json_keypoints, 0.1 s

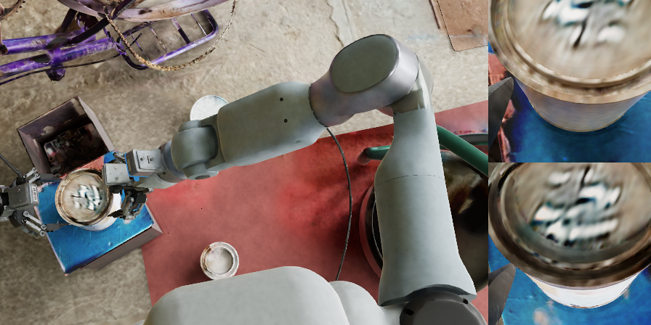R 349 229 245, 0 70 -71, 100 -1 -1, 90. L 349 312 246, 0 -68 -73, -100 0 0, 90. Camera 90 -6 1448, 22 -4 -97, -20 -98 0
{"right": {"points": [348.9, 145.2, 330.7, 294.1, 229.8, 245.5, 404.0, 229.0, 244.9]}, "left": {"points": [348.4, 394.0, 334.4, 293.7, 312.0, 246.6, 403.5, 312.5, 246.4]}}

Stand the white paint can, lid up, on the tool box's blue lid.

{"right": {"points": [348.2, 151.5, 325.7, 294.6, 237.6, 242.3, 401.3, 237.4, 241.7]}, "left": {"points": [349.9, 388.0, 325.6, 297.5, 304.7, 238.8, 403.5, 305.0, 239.4]}}
